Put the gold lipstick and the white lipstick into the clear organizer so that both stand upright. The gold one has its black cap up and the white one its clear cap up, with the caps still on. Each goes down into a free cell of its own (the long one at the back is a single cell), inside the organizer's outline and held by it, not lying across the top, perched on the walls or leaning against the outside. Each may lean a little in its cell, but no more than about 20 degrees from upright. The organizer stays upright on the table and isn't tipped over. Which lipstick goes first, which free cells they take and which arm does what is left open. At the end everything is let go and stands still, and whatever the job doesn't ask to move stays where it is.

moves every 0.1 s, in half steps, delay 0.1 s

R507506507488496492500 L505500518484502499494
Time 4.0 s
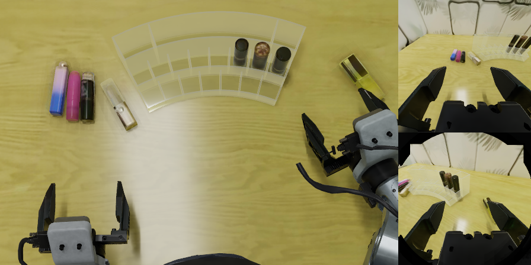C578 R551719304460536584592509539082e554710223 L467718274497527596600499504082e473706188

R514510514477494484500 L508498538467504497494
R522516518466492478493 L511502546456504494490
R524520515461492477493 L512518536446500493493
R526524514460494478492 L515526531443498493490
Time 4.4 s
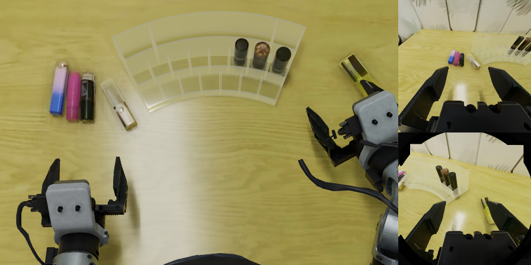C578 R553720307461553575590504544076e561708230 L468716284497544590600496505071e469712206

R527526512460494478495 L518526528446496493493
R527526512461494477493 L515538525443492493491
R529524513461494477495 L516534529447492489493
R529522513461494477494 L521528533452486487491
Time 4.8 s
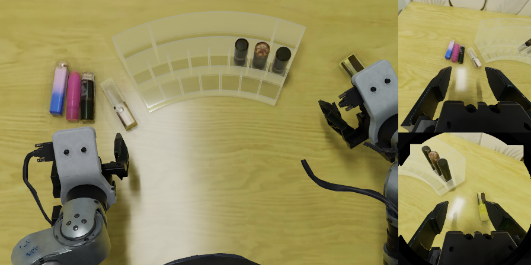C578 R556723311465573559587502549068e568702242 L470718292493568573599496513059e465711230

R531520513461496477500 L516528535454480490494
R533520515463496475494 L515530536457476490492
R533520515463496475495 L518530536460472490494
R527514509474498484500 L516520524473482491500
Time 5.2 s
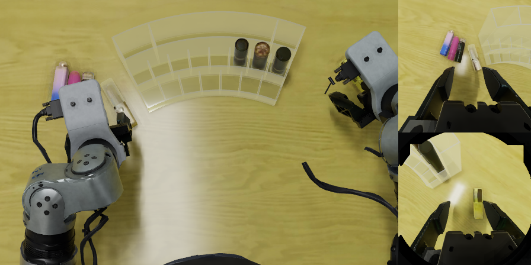C578 R559726314474588539584501554061e571694253 L472723299489584553596496526048e458704241

R527514506478498485495 L508518518477480495495
R526506511481498485500 L508514521480482495495
R529500516483498483500 L502508527482480496500
R524500509487500488500 L500506520487486496500
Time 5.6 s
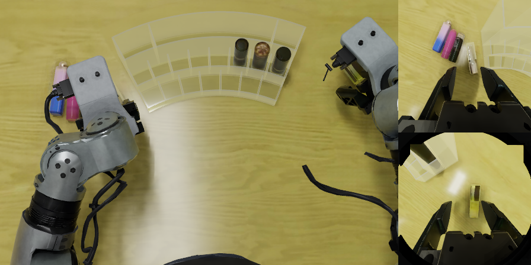C578 R561729316481595526582501557057e569688259 L474726302485591539593499537044e458699248

R523500508490502490500 L500504517490488496495
R520496511491502492500 L500500520491488497495
R520492514491500492500 L502498521491486497500
R517496511490500490500 L499498521492486500500
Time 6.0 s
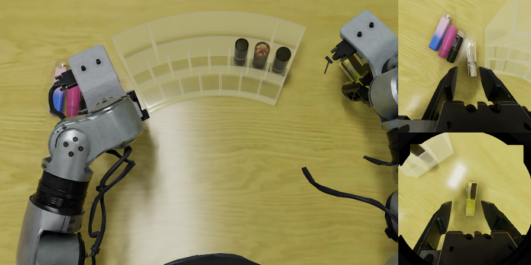C578 R564730316486597518581501558057e567684264 L474729303484594530590501543039e460696252

R514498511490498490500 L496498521492486500500
R512498508493500493500 L496496518496490499500
R511494505 L498494514499494499500e520496511
R507492504 L499488513e517500505
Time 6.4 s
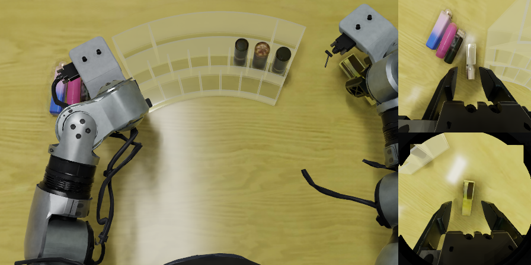C578 R565731317490599512581501559057e564681267 L474730305483596524587504549039e463694254

R503488508 L496486513
R502488510 L488486510504496501500
R502488510 L495488509
R502488510 L497488509
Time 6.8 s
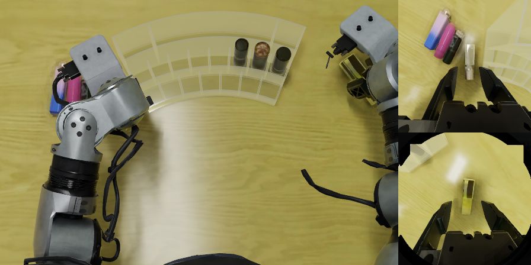C578 R565731317490599512581501559057e564681267 L475730305483596524587503549039e465695254

R502488510 L497486509
R502488510 L499486510
R502488510 L499486510
R502490507 L499488510
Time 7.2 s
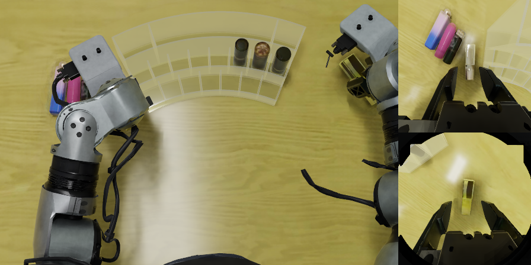C578 R565731317490599512581501559057e564681267 L474730305483596524587503549039e465695254

R502494504 L499488510
R502494504 L499488510
R502494504 L497488509
R502494504 L497488509
R502494504 L499488507
R502494504 L500488508
R502494504 L500488508
R502494504 L499488510
R501496501 L500488508
L500488508
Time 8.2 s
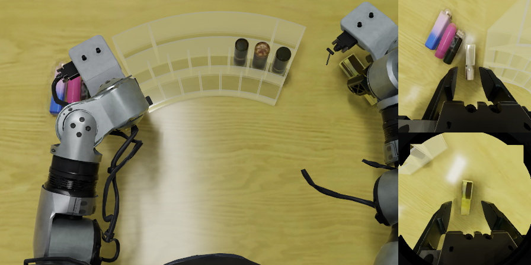C578 R565730318490599513581500559057e563681267 L474730305483596524587503549039e465695254

L500488508
L500488508
L500488508
L500488508
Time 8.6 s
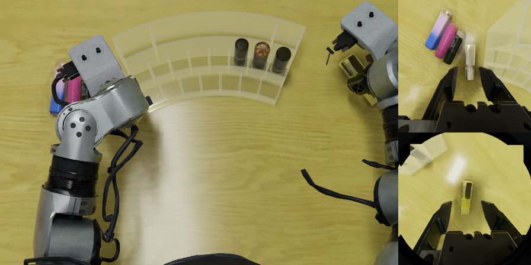C578 R565730318490599514581500559057e564681267 L474730306483595525587503549039e465695255

L499492507
L499494504
hold
hold
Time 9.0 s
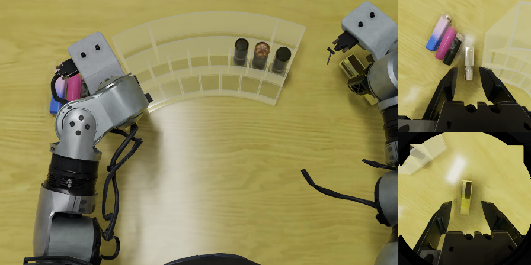C578 R566730318490599514581500559057e563681267 L474729306483595526587502549039e465694255

hold
R499514501500504500494 L496512504
R497526503500508500494 L494526506501498501500
R496526502500508500500 L493526504
R493522502500504500491 L496526502
R492518503500502503491 L499526499
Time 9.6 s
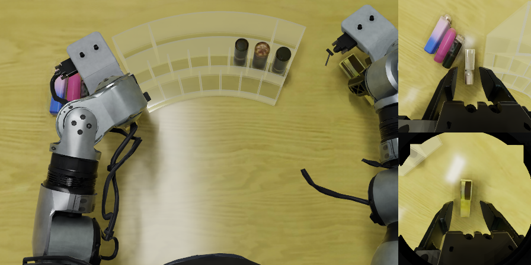C578 R566734318492599514584499555048e562681267 L474732308483595527587502550039e465695255

R493520502500500503495 L497526497e514510497
R492516503 L500524497e517510497
R490514502 L497522497
R492516500499500501494 L491520497
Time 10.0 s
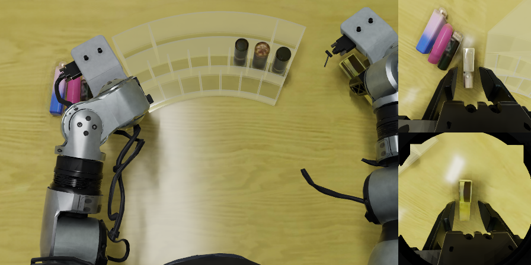C578 R566736318492599514584500554043e560681268 L474735308482595527587502550039e466696254

R492516503499498501494 L498522496
R492514500 L500516494
R493508499e499502499 L501510496
R492502500 L501508496
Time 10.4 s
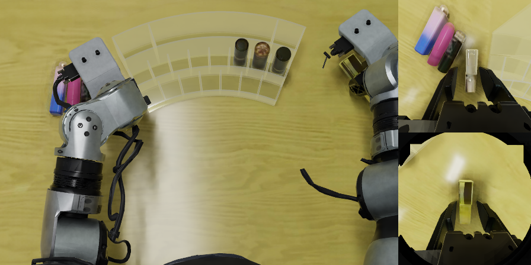C578 R566738318492599513584500554038e559681269 L473737307482595526586502550039e467696254

R492502500 L503506497
R493502502501500501463 L503506497497500500461
R494502500501500501463 L500506497497500500461
R494502500501500501478 L501504499499500501477
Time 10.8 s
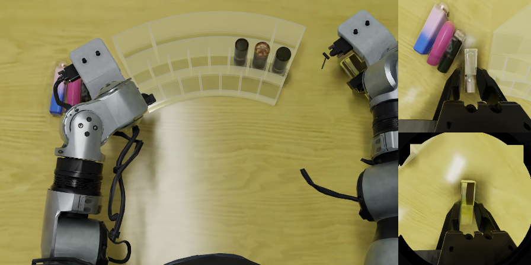C578 R566738318491599514584500554022e559681268 L473737307482595525586503550019e467696254

R494500500500498500479 L501502499500500500482
R494500500500498500480 L501502499500500500482
R496502502500498500480 L501502499500500500482
R496502502
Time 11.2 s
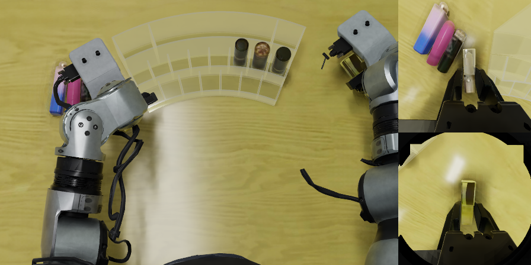C578 R566738318491599514584500554022e560682268 L473737307482595525586503550019e467696254

R496502502 L501502499
R494500500 L501502499
R494502500 L503504497
R494500500 L501502499
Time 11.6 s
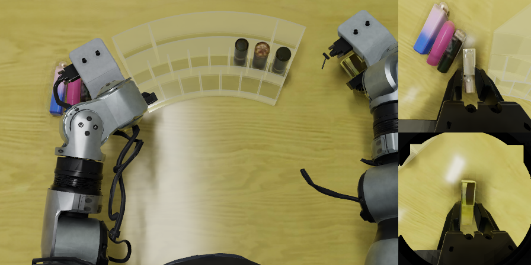C578 R566738318491599514584500555022e560682268 L473737307482595526586502551019e467696254

R496500502
R494500500
R496502502
R494500500
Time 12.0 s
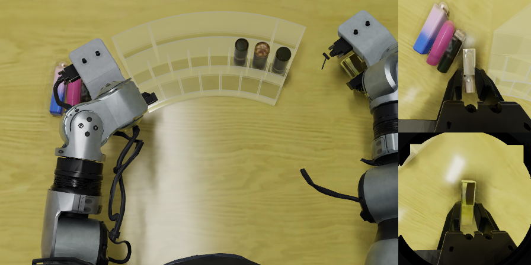C578 R566738318491599514584500554022e560682268 L473737307482595526586502551019e467696254

R494502500
R493502502
R496502502
R494502500
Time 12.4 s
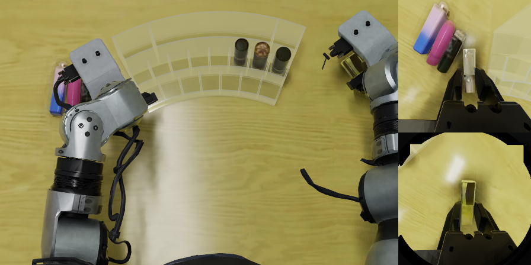C578 R566738318491599514584500554022e560682268 L473737307482595526586502551019e467696254

R493500502
R493500502
R494502500
R493500502
